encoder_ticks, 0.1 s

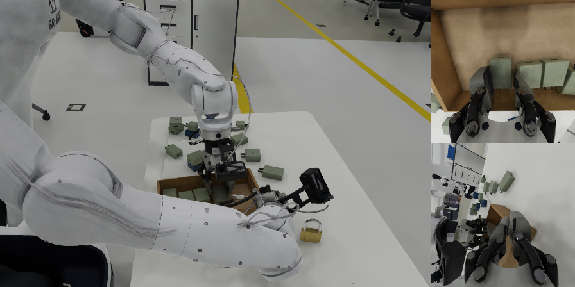R joints -34 -78 75 -32 -19 -39 62, 543 -86 73, 28 88 -39, 38 -47 -79, 0. L joints 18 -78 -8 -63 40 -32 -54, 426 -6 27, 2 -29 -96, -100 -10 1, 40. Camera 344 -656 612, 10 83 -55, 99 -12 0
1666,1158,2903,1680,1828,1600,2751,0,2251,1160,1954,1328,2507,1683,1434,40

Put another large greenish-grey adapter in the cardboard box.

1662,1159,2900,1682,1825,1607,2755,0,2237,1179,1941,1284,2482,1692,1398,39
